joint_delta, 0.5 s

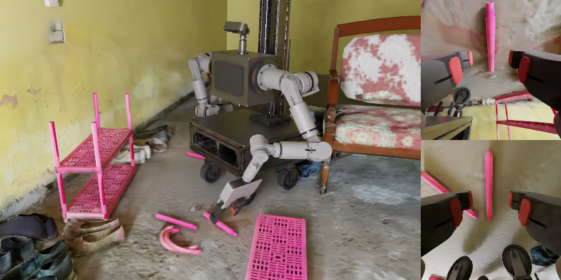R joints -104 94 -98 -112 7 124 -60, -226 -513 96, -1 1 -100, -94 34 2, 106. L joints -83 -58 112 -113 -52 76 -120, 309 280 77, 3 -51 -86, 100 2 3, 106. Camera 1239 1547 1042, -52 -78 -34, -83 56 0

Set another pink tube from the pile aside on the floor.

R502500499503500500500500 L505488503529510478518500
